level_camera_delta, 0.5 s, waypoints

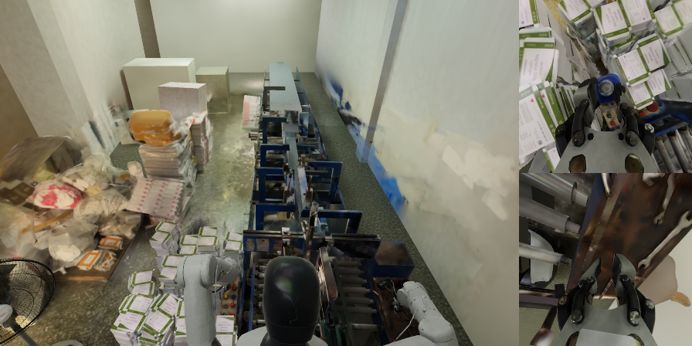R 682 1338 775, 4 95 32, 92 -15 35, 20. L -304 1183 821, -66 69 30, 42 0 91, 27. Camera 1634, 0 55 83, 100 0 0

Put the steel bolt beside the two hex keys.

R460499588502460491499 L537399497501537500473
